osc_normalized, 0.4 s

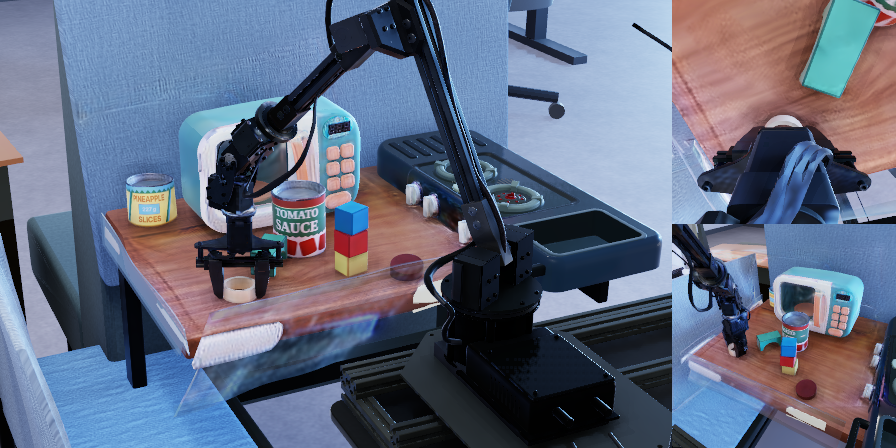R 289 166 15, 2 2 -100, -33 -94 -3, 41. Camera -889 554 638, 84 -36 -40, -40 -92 0

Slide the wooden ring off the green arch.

[-0.001, -0.003, -0.001, 0.011, -0.023, -0.012, -0.99]
